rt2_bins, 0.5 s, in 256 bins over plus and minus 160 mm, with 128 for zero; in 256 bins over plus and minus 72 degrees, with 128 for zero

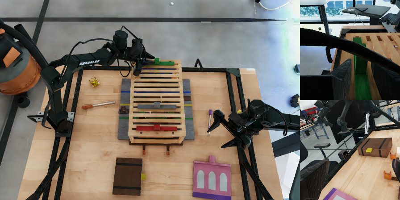R -89 -256 217, -54 84 -10, 82 49 -29, 80. L 297 12 208, 1 -95 -31, -100 -1 0, 24. Camera -297 12 1047, 41 1 -91, 2 -100 0

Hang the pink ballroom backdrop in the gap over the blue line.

0 128 128 128 128 128 128 0 127 131 129 128 128 128 177
